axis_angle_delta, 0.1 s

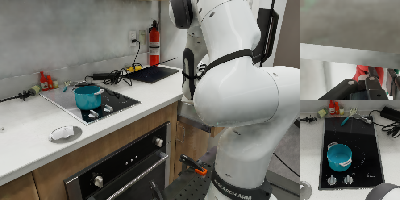R 373 -544 83, -7 -44 -90, 99 6 -11, 14. Camera -107 419 587, 64 -67 -39, -72 -69 0

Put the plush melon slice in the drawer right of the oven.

position: 0.8 -0.4 -0.1; rotation: 0.11 -0.70 0.71 2.7; gripper: 0.0
